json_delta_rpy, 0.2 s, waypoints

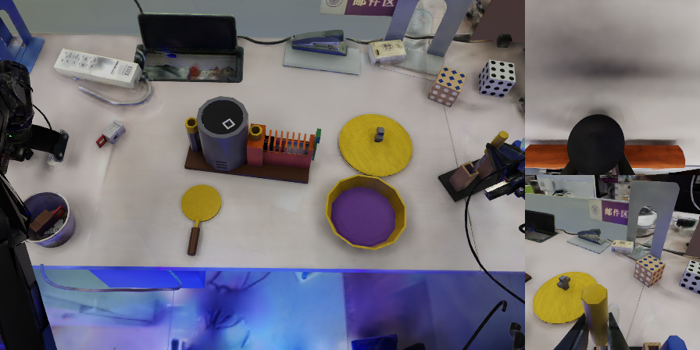R 401 -417 169, 89 39 -22, 40 -92 0, 15. L 490 522 14, 1 46 -89, -100 3 0, 19. Camera -11 8 840, 47 -2 -88, -2 -100 1

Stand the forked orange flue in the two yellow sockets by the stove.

{"right": {"position": {"x": 0.8, "y": -0.5, "z": -9.5}, "rotation": {"roll": 0.0, "pitch": 0.2, "yaw": 0.0}, "grip": 0.00}, "left": {"grip": 0.00}}
